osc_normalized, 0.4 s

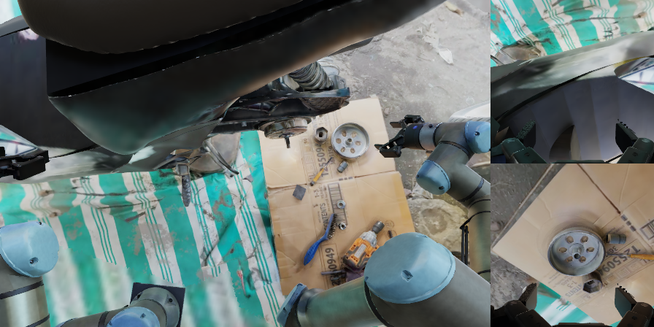R 618 -384 214, 24 36 -90, -85 53 -2, 88. L 377 488 568, 49 -2 -87, 0 100 -2, 88. Camera 270 24 1219, 20 2 -98, 11 -99 0

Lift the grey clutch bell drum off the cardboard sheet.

[0.036, 0.139, -0.559, 0.025, -0.018, 0.252, -1.00, 0.000, 0.000, 0.000, 0.000, 0.000, 0.000, -1.00]
